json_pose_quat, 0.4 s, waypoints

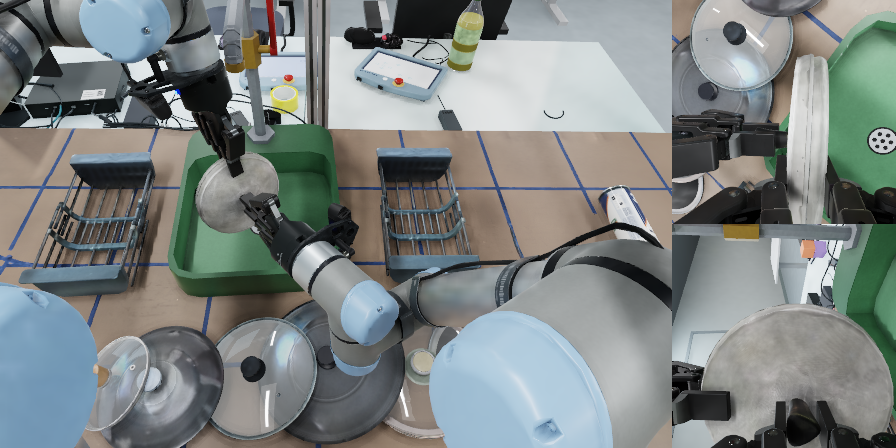R 482 114 291, 77 62 -16, -13 -10 -99, 23. L 520 141 348, -20 -16 -97, 76 60 -26, 23. Camera -11 -5 869, 62 -4 -79, -2 -100 3
{"right": {"position": [0.482, 0.114, 0.291], "rotation": [0.583, -0.687, 0.330, -0.281], "gripper": 0.023}, "left": {"position": [0.520, 0.141, 0.348], "rotation": [0.055, -0.432, -0.893, 0.118], "gripper": 0.023}}

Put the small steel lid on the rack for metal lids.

{"right": {"position": [0.482, 0.114, 0.293], "gripper": 0.000}, "left": {"gripper": 0.053}}
